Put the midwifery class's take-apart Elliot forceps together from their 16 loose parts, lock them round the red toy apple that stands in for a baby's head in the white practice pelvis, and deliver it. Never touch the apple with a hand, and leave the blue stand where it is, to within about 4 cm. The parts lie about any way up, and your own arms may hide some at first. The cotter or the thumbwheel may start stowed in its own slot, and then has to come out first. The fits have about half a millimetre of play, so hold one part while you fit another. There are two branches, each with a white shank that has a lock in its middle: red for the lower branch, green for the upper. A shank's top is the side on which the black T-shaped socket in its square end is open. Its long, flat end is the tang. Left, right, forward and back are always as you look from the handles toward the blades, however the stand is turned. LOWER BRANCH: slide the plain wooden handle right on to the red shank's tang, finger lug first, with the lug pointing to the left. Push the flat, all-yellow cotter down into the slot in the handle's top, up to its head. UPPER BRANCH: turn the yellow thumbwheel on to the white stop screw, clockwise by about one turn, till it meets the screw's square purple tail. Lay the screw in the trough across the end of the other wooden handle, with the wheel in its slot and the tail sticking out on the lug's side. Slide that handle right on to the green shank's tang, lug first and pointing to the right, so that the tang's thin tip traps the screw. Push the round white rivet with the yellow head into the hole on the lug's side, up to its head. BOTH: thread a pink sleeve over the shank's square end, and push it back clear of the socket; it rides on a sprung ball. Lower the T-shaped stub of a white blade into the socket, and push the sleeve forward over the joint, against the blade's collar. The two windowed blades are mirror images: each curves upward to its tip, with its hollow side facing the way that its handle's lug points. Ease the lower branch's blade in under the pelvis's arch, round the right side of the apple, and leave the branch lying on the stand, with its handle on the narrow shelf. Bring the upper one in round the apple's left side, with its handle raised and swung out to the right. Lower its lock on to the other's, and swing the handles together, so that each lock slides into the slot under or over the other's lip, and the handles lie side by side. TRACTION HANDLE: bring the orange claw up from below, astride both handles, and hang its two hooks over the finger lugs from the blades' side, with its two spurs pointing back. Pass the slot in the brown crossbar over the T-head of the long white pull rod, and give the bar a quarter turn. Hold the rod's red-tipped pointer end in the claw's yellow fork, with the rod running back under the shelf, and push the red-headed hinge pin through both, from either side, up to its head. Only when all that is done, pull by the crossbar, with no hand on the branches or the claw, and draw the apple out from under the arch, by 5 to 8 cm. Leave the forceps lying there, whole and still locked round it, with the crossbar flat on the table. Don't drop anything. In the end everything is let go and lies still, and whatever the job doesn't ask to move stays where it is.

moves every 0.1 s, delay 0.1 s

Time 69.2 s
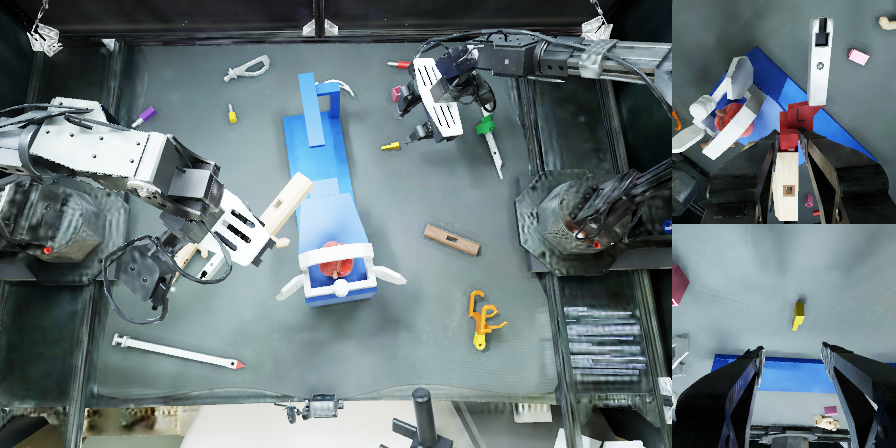C576 R529694344465593490529501404043 L469646280517598490422519559014

R508513497499500497500
R508512496499499497500
R507509498
R506505499500500498500
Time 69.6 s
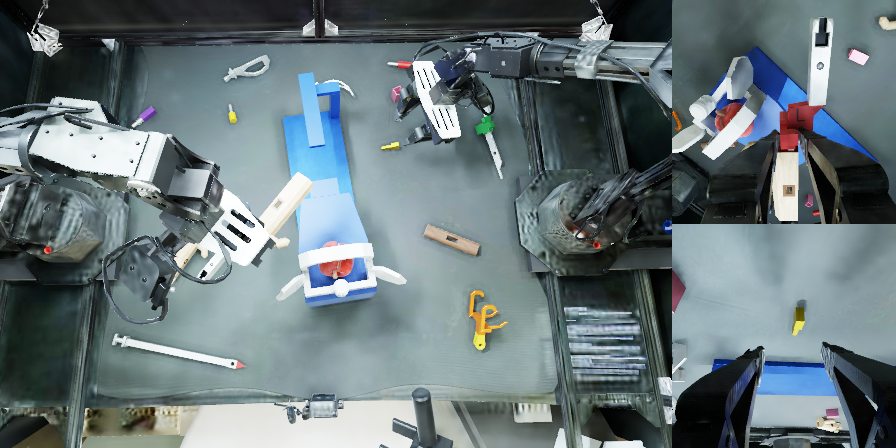C576 R529694344465593490529501404043 L469646280517598490422519559014

R506506499
R506506499
R507507499
R506506499
R506506499
R506506499
R506506499
R506506499
R506506499
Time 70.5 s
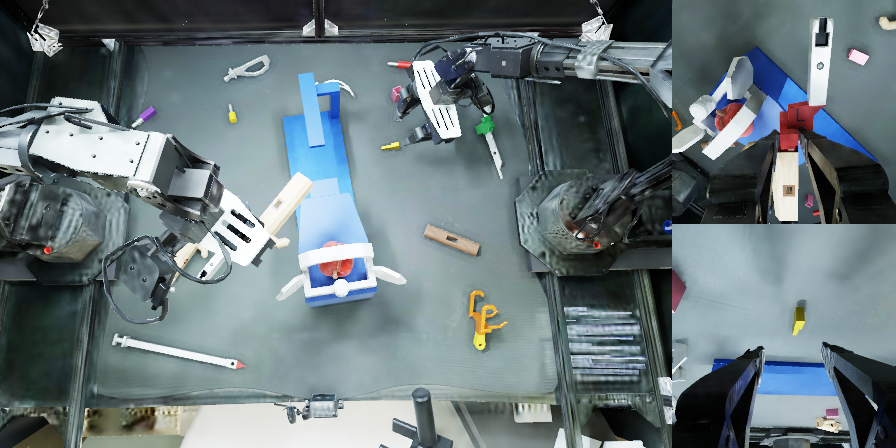C576 R529694344465593491529501404043 L469646280517598490422519559014

R505505499
R503504499
R502503500
R501502500
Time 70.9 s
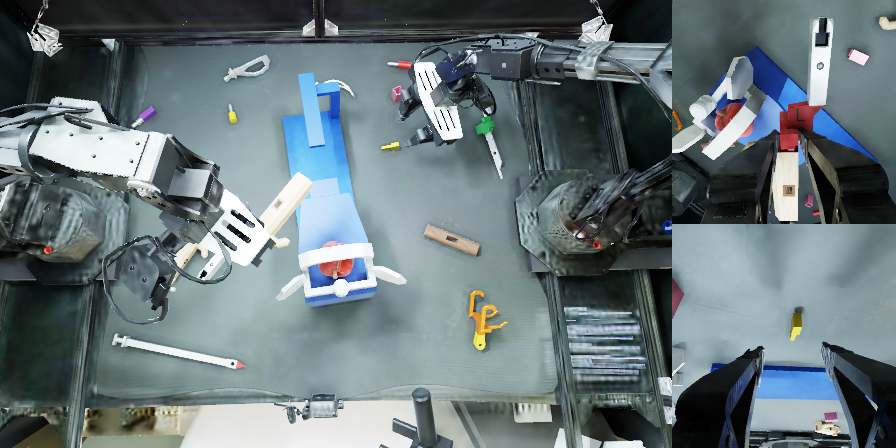C576 R530696344466594490529501404043 L469646280517598490422519559014

hold
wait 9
R498505497500505500487
R497510495500510500487
R495514492500512500492
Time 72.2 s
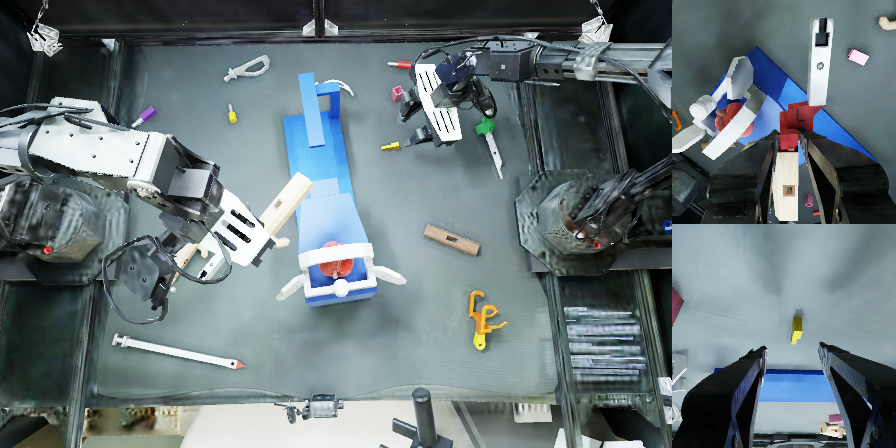C576 R530697344466594492522500402032 L469646280517598490422519559014

R493515491500512499500
R494514493500507500500
R495514495
R496514498
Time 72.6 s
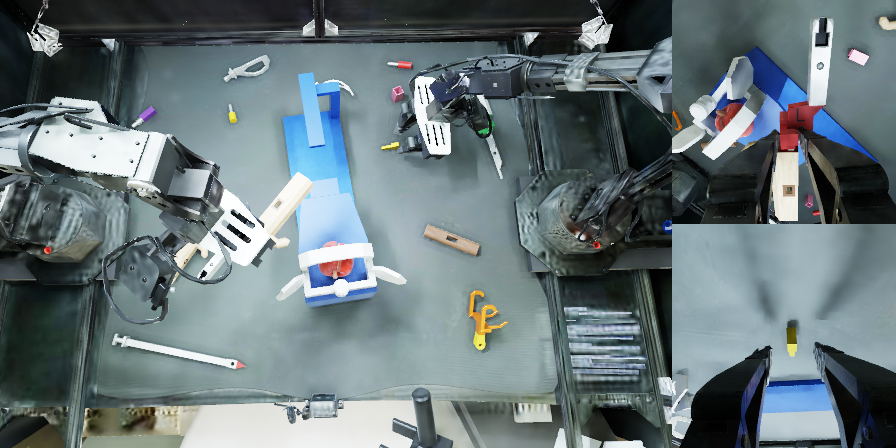C576 R528702342466594496511500401031 L469646280517598490422519559014

R496514497
R497509497
R498504497
R499501498
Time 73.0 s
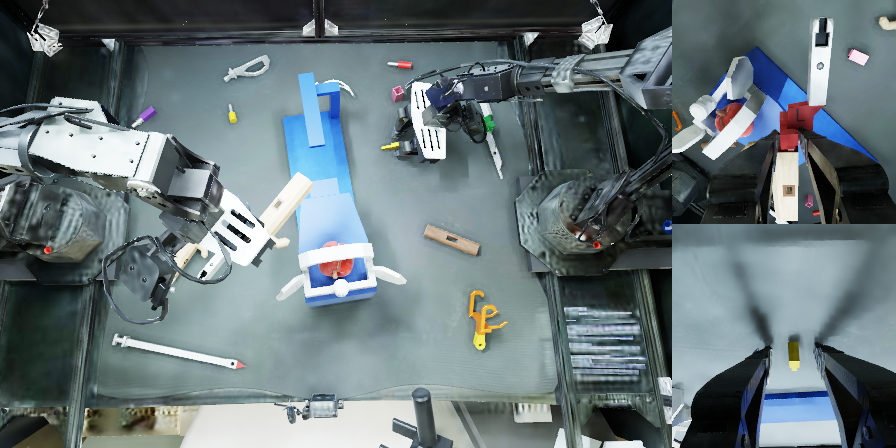C576 R527706342466594496510500401031 L469646280517598490422519559014

R499500497
R499500498
R499499498
R499500498
R499500498
R499500498
R499500498
R499499498
R499500498
hold
